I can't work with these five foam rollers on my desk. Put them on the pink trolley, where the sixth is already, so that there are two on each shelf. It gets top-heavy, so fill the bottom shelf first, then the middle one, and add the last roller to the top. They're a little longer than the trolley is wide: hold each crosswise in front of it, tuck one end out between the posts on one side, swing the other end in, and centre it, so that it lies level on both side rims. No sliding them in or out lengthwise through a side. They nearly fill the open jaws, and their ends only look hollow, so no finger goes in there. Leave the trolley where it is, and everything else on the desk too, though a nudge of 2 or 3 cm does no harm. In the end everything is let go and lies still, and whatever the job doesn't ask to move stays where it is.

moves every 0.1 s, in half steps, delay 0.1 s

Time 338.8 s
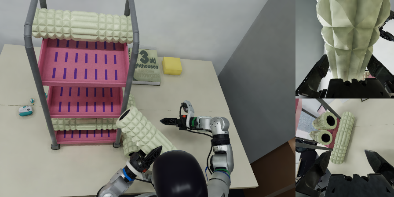C553 R555715384425559531566564539082e601691333 L540676340559449562495575566074e487719276

R447530514491518482500 L381446537494480459490
R437528503490514484500 L376452546486482457490
R444516496490516484500 L374460546482484461490
R445508492492514485500 L374466546479486463490
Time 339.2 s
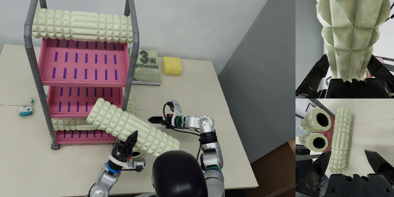C553 R545721386434568533576559528082e593694336 L518666347536439570503576565074e484717277

R446502482492510487500 L391480540480490473490
R456502481494510485500e444526496 L404486532481492479490
R466496483496508489500e448524494 L432496524483496489490
R480500485495506491500 L451500517487498494490
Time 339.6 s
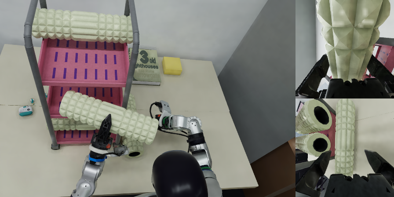C553 R536721384441573534580556520082e586698336 L501662353522442578511581558074e478714278

R501502496500504490500 L476502509492500499490e496496499
R501502496501500494500 L493502503
R502502498503500494500 L504502501
L506502501
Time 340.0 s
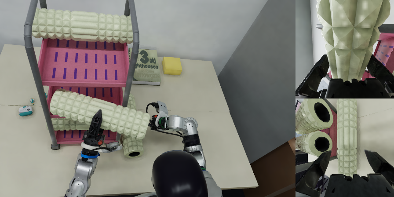C553 R533721382443575533582555517082e581700335 L494661355518445582512584553074e477712278

L506504501
L506504501
L504504501
L504502501
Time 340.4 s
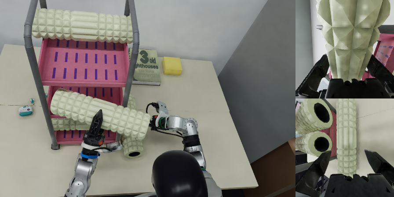C553 R533721382444575534582554517082e581700335 L494661355519446582512584553074e477712278

hold
hold
hold
hold
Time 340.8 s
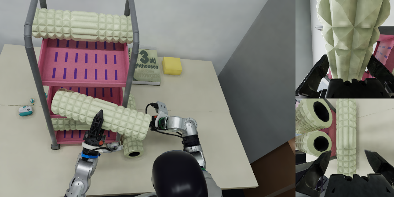C553 R533721382444576534583553517082e581700335 L495661355519446582512584553074e476712278

hold
L494502513494514501490
L490504527486526502490
L473502534481532503490
L455498534479528503490
Re480502499 L439498531479518503490
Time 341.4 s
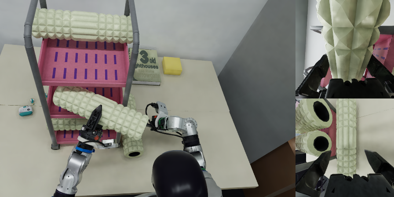C553 R533721382444576534583553517082e581700335 L493663360533454583516589543074e471706280

Re476504498 L431496526481510503490
R507500507 L428494524483502504490
R511502508 L426490521485500504490
L426488519485494504490
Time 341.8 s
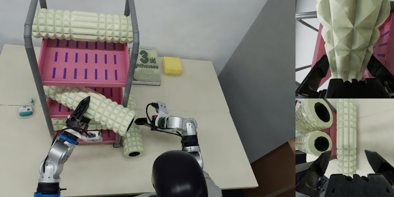C553 R533721382444576534583553518082e579701335 L483664365540467586514594530074e465698283

R496502497 L426492521485490504490
L431492526483482504490
L433490530483476504490
L444490536483466504490
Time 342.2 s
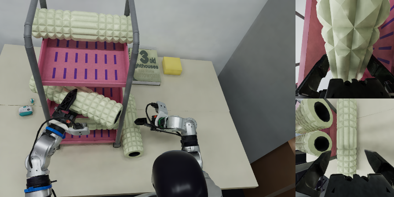C553 R533721382444576534583553518082e578701335 L472665370535478591509598520074e463692285

L452490539484460502490
L470490538486458502490
Re488500500 L485486532490462502490
Re488500500 L498484526493462503490
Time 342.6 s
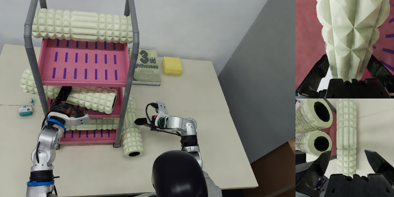C553 R533721382444576534583553518082e578701335 L466666377516489598504599510074e463689288

L505486521494462501490
R504500503 L520488515494466499490
L529488510494468499490
R486522498499500506500 L536490503496476501490
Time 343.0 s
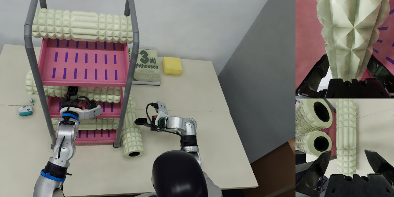C553 R533721382444576534583553517082e577701334 L470665381497496600502600505074e464689294

R474544498498500514500 L538494500496482501490
R470556496498500514500 L521500497494488501490
R472552496499502508500 L505502497494490501490
R471544494499500506500 L490506497494492501490
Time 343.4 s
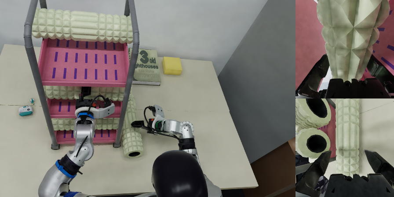C553 R529728381439572533579559517082e577704333 L477667382490501599502600499074e466689300

R475538494 L490504499494494501490
R484528496 L490504499496496499490
R485524494 L488504498
R487522494498500502500 L490502499
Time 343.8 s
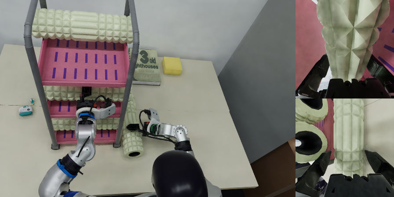C553 R525733381438571533578561517082e576706331 L478668382488503599502600497074e466689300

R485524494 L490502499
R491516495 L490502499
R489516492 L490502499
R487516490 L490502499
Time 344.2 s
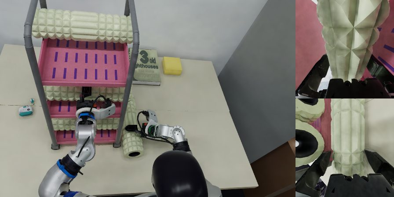C553 R524735381438571534578560516082e575706331 L477668382488503599502600497074e466689300

R485518492 L490500500
R485516492 L492502501
R489512494497500504460 L492502501498498500514
R493506495499500504460 L494500499498498500508
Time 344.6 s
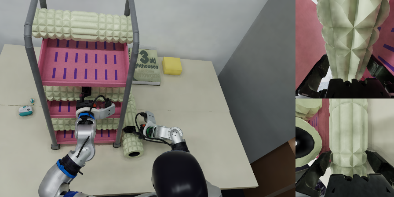C553 R523738380438571533578561516079e575706330 L477668382488504599502600496074e466689300

R493504495499498504460 L494502499500498500506
R493504495500498502460
R493504493498498502460
R495502495498500502460 L504498501
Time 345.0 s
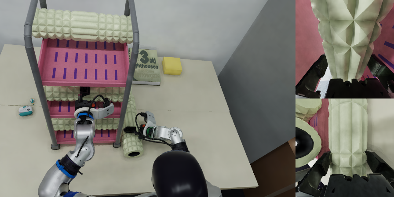C553 R522738380437570533577561516075e575707330 L476669382487505599503600496081e466689300

R493502495 L504498501
R497504495 L504498501
R499504496 L504498501
R498504498
hold
R498504498
R498504498
R498502498
R499502496
R499502496
R498502498
R498502498
R500502498
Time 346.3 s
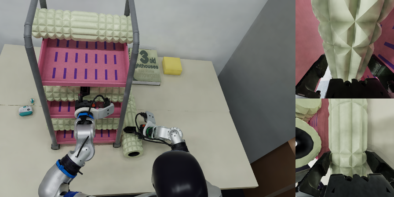C553 R522738380438571533578561516075e575707330 L476668382487504599503600496081e466689300

R509488497499500508490 L502496488
R518472499498500516490 L502492476
R546440503504496529490 L501490464
R575414513513494536490 L498492457
R577378512530484545490 L515486444499504504500
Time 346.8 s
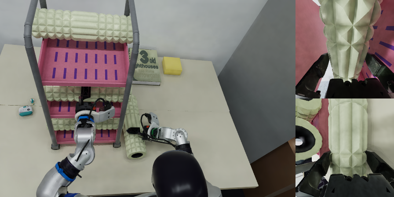C553 R528736379432566531572567515075e579708329 L477668378488505599502600495081e465688297

R554356492541472549490 L528480431499510510500
R539348467548462546490 L551470441501522518500
R535346455550460544490 L565466455503528523500
R533340444552458542490 L574466467504534527500
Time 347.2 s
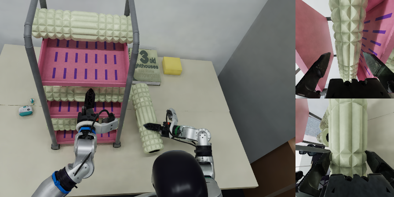C553 R540717377414542530551577538075e593706328 L484665368496504600495600495081e463686291

R532342436553460540490e573462487 L575474473504534529500
R528352431549462536490e567460486 L573482475503534531500
R525360429545462535490 L572486476503534531500
R511374425540462532490 L572490476505534531500
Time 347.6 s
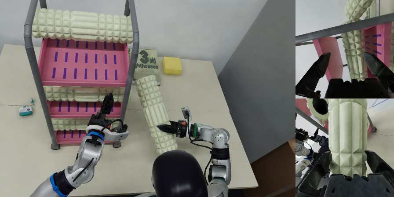C553 R546694367403517517524570567075e604700326 L497660363517502598477597502081e462684290

R516388434537468526490 L570494476506534529500
R516406448531476523490 L568502478508532529500
R515422456526480518490 L568506480510532530500
R512448475518490513490e519480495 L567516484512532530500
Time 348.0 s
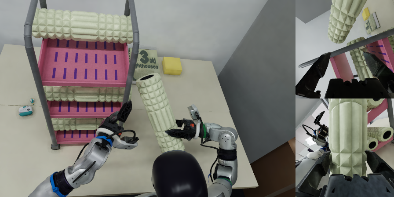C553 R547680357400504501503560580075e608697326 L509658358535502594463592512081e462682290

R510464489513496508490e517482494 L567524488512532530500
R506474499507500507490 L571530488515532533500
R504482499503500507490 L574534489517532533500e509512536
R508480501505502505490 L568538492516528529500e512520538
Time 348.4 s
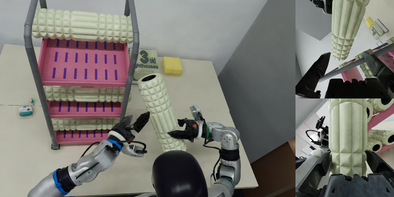C553 R547676354400501495496556583075e610695325 L524660354557500582450580534081e462681293

R508482503505502505490 L562538493514526526500
R506484501503502505490 L543532498511518522500
R504488501 L534528501508512515500
R504492501 L516520504501504508500
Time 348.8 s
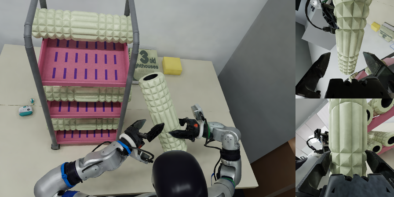C553 R548675354400499496496555584075e610694325 L535663351569501573447569549081e464683299

L505512507
L495508507
L495506507
L495506507
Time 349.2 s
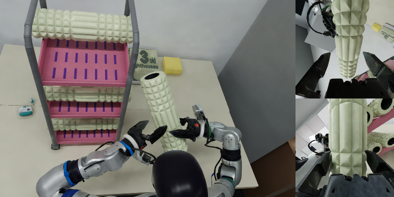C553 R548674354400498496496554584075e610694325 L537665351571502571446566552081e465683301

L495506507
L495504507
L495502505
L497502504
hold
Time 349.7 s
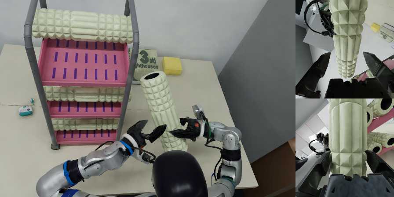C553 R548674354400498496496554584075e610694325 L537666352570503571445566551081e465683301

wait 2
L512504512
L524508526
L533506533
L529506533
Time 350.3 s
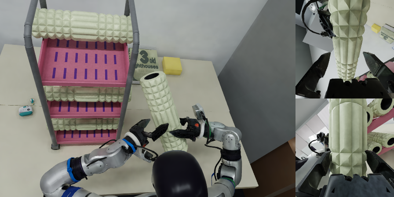C553 R548674354400498496496554584075e610694325 L539666353570503571446567551081e466685304

L519504523
L515500518
L516496517502500500500
L518496515
